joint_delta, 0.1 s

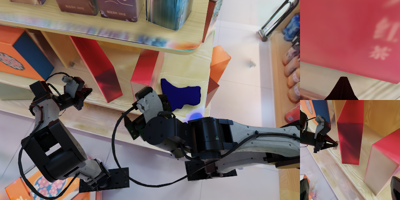R joints 85 63 76 -43 46 22, 150 48 618, 77 52 -36, 57 -82 1, 91. L joints 30 89 57 -32 62 62, 353 264 414, 62 -66 -43, -73 -68 0, 0. Camera -89 25 1103, 47 -3 -88, -10 -100 -2

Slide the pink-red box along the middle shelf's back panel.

R500500500500500500501 L422480445651457356500
